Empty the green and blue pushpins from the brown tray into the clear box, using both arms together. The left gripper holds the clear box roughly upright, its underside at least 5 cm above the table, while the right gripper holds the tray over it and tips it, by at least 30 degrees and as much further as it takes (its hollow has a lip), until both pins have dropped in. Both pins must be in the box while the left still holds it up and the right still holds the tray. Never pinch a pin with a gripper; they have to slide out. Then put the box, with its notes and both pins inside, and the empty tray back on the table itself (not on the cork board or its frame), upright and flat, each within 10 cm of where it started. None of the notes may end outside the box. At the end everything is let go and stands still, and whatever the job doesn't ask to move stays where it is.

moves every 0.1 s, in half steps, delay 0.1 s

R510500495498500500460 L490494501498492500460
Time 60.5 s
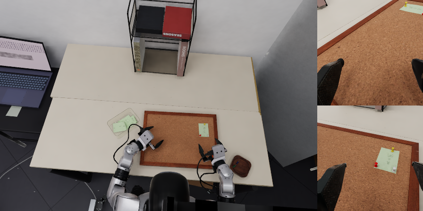C563 R567751334471529591595498531082e577744248 L508761347572532561562508422082e463748274

R519500491496502498460 L480488503496482502460
R539502485494504498461 L462480507494470504468
R549504480492504499480 L452474508492462505487
R555504478492504499492 L446474506490456503495
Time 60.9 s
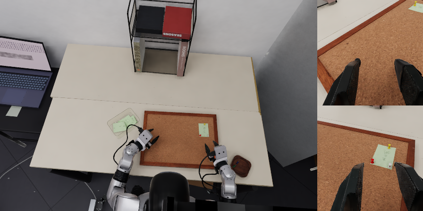C563 R572752332472533590595498530031e579743246 L503758348562536570572509431038e463748273

R557502478492504499500 L442478504490454501500
R559502478492506499500 L438482505488454503500
R559502480492506499500 L436486505488454503500
R559504478492506499500 L436490505488454503500
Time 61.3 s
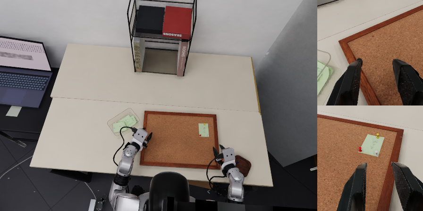C563 R581753328474538589596499528030e582740244 L493754349540541582588506453037e466749273

R559504478492504499500 L436492503488454501500
R560506477492506499500 L432494505488454501500
R560504477492506497500 L430496505488452503500
R560506477490506497500 L428498503488452503500
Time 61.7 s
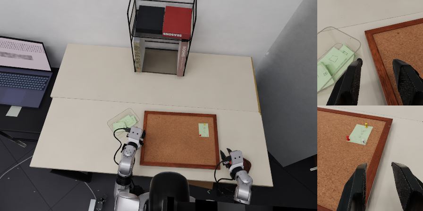C563 R590755324476543587596500526030e584737242 L483752350518546587597503478037e471749276

R560504477492506497500 L432500501488454501500
R562508477492506499500 L428502501486454501500
R562508475492506499500 L430504501486454499500
R564508475490506497500 L434508501486454499500
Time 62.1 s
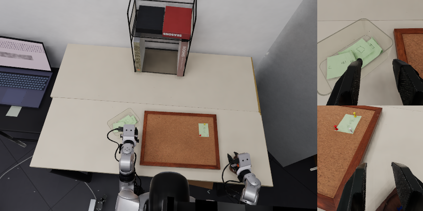C563 R599757321478548585597501525030e587735242 L472751351495551586600502505037e476748281

R562508475490506497500 L434510501488454497500
R564508475492508497500 L434512501488454497500
R562508475492508497500 L438510501488454497500
R545502485496506496500 L460510499490470499500
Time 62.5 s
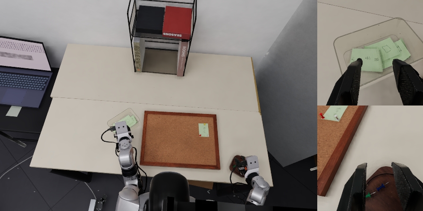C563 R606760317480553582597502523030e589732242 L462752352476556579596500529037e480746286

R541500487496504496500 L466508499492474499500
R539500487498504496500 L466504501494476500500
R541502487496504496500 L466502505496476498500
R531500490 L478502504496484500500
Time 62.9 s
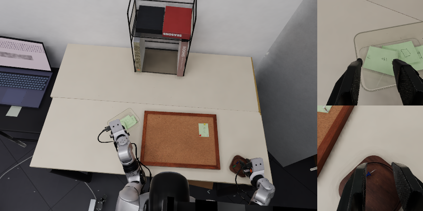C563 R612762314482556581598502521030e590731243 L455753352463560571589500546037e484744289

R527498492498502496500 L484500505496488500500
R523500492 L488498505496488502500
R524498494498502496500 L488498507498488500500
R522498494 L488498505498490500500
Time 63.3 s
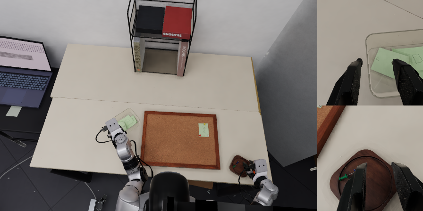C563 R616763313483558580598502520030e591730245 L450754352457562565583499556037e485742292

R521498492496502498500 L486496507498490502500
R521500492 L488496507498490502500
R518498495 L494494506500494502500
R512496497 L500494506
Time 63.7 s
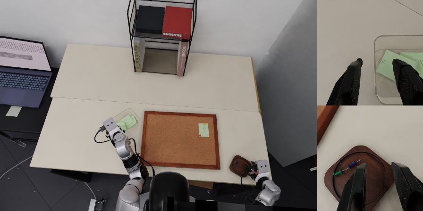C563 R618764312483559579598503519030e591729246 L448755352453564561579499561037e486741293

R508494499 L505492508
R508492499 L507490508
R508492501 L507490510
R508492501 L507488510
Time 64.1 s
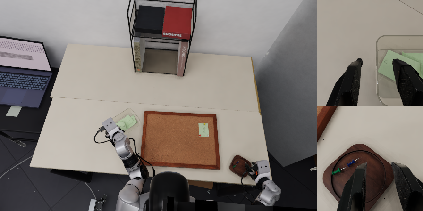C563 R619764312483559579598503519030e591729246 L447755351453564561578499562037e486741293

R506494500 L507490508
R504496500 L504494504
R504496500
hold
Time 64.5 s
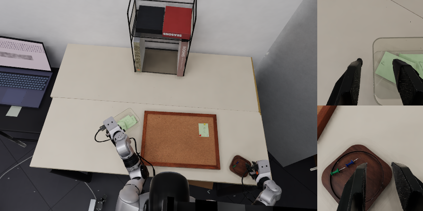C563 R619763312483559579598502519030e592729246 L448754352453563562579500561037e486740293

hold
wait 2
R510508503500498498500 L489508509
R521516506500496498500 L477518518
R519528507498494498500 L479532518
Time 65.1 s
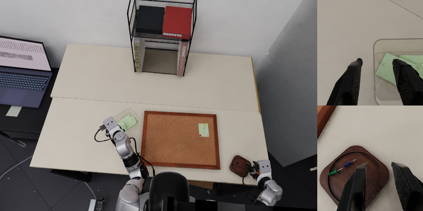C563 R621763313484558580598500520030e592729248 L446755353451563561579501562037e485740293

R510538497496494500500 L491538513
R504536496496494500500 L499536508500500498500
R500524496 L500524506
R496522496 L502520504
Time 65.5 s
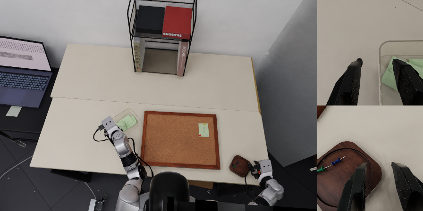C563 R623767313482559579598500522030e593729253 L444760355451563560578502562037e484741292

R494520498 L502520500
R494520500 L502522500
R494522500 L504522502
R494522500 L504522502
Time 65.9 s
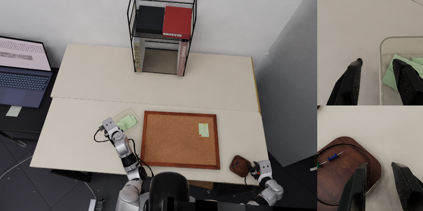C563 R624769313482559579597500522030e592729255 L444763355450562560578502562037e484742291

R492522501 L504522502
R492518501 L502514502
R492512501 L502508502
R492510501 L504506500
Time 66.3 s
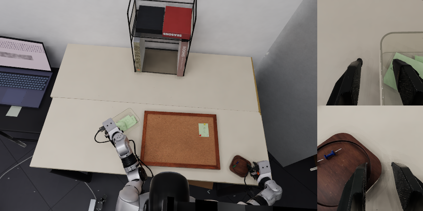C563 R624771313482559579597500522030e592730256 L444765355450563560578502562037e484743291

R492510501 L504504500
R492510501 L502504500
R492510501
R492510499
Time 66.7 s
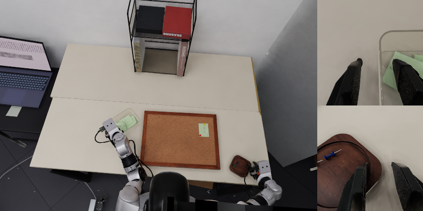C563 R623771314482559579597500523030e592730256 L444766355451563560578501562037e484743290

R494508496
R496508496
R496508496
R496508496
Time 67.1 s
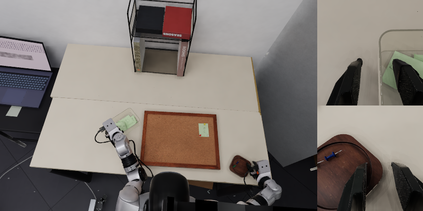C563 R623771314481559579597499523030e592730256 L444766355451563561578501562037e484743290

R496506496498500502470 L500500500500500500464
R498506496498500502470 L500500500500500500464
R502506496498502500484 L500500500500500500478
R502506496498502500488
